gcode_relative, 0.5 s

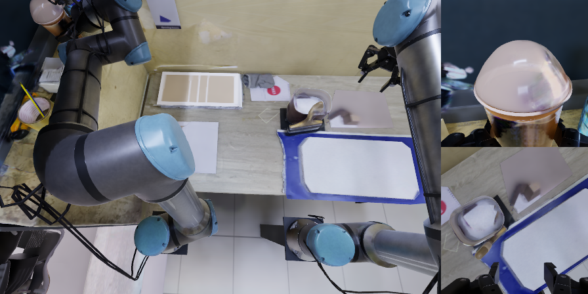R 458 -381 385, -7 -3 -100, -56 -83 7, 60. L 602 582 429, 11 89 -44, 99 -12 -1, 71. Camera 51 46 894, 35 4 -94, 4 -100 -2

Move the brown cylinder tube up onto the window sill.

T1 G91 G1 X0.0 Y0.0 Z0.0 A0.0 B0.0 C0.0 S60.1
T2 G91 G1 X-0.4 Y-0.2 Z-5.3 A0.0 B0.0 C0.0 S30.6
